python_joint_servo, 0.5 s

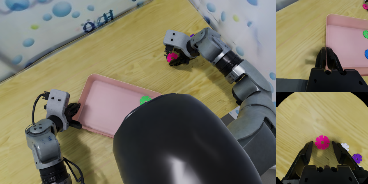R joints -40 -46 18 14 5 49 55, 312 -221 13, 31 29 -91, 67 -74 -1, 52. L joints -27 36 -1 -7 -3 56 -57, 299 144 37, 41 -57 -71, -71 -69 15, 3. Camera 78 43 703, 25 -13 -96, -46 -89 0
right.servo_j([-0.690, -0.798, 0.320, 0.248, 0.091, 0.853, 0.955])
right.gripper.move(0.052)
left.servo_j([-0.469, 0.635, -0.020, -0.126, -0.051, 0.974, -0.996])
left.gripper.move(0.003)

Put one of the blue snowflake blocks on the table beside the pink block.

right.servo_j([-0.675, -0.870, 0.271, 0.085, 0.125, 0.959, 0.999])
left.servo_j([-0.462, 0.632, -0.021, -0.129, -0.049, 0.978, -0.991])
left.gripper.move(0.000)
